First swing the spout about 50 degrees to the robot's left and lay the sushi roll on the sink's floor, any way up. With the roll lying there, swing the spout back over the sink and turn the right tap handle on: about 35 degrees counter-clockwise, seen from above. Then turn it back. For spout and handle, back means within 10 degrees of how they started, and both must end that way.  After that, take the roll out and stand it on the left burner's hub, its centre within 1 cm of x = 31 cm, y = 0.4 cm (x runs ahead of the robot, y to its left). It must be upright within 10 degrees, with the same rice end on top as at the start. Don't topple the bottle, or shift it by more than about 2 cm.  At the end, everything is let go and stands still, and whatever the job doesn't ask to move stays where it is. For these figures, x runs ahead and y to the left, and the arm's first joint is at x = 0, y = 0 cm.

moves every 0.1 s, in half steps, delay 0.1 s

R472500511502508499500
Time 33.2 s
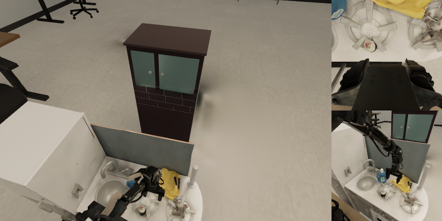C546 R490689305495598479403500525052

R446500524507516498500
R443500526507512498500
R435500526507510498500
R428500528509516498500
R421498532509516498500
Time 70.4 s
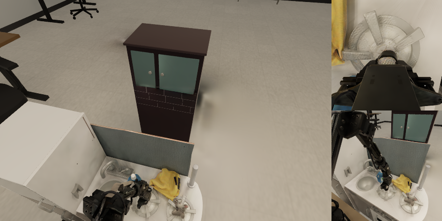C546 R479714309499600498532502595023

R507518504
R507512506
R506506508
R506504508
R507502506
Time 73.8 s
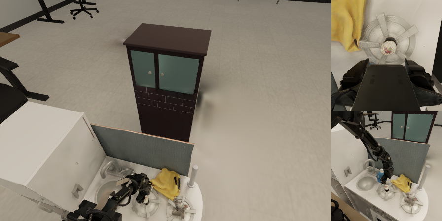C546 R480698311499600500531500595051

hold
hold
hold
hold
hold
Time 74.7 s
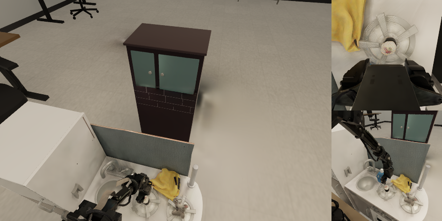C546 R480698311499600500531500595051

done
